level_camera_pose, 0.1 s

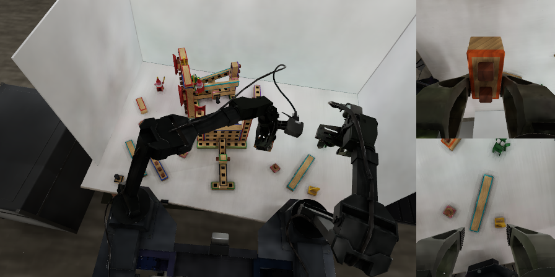R 417 743 389, 7 98 18, 92 1 -40, 53. L 221 784 428, 25 97 -9, 33 0 95, 31. Camera 996, 1 87 50, 100 -1 0
R604686347507598518592501460053 L555696357525597491533500595031

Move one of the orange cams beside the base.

R604686347507598518592501460054 L556701356524597490534501594000
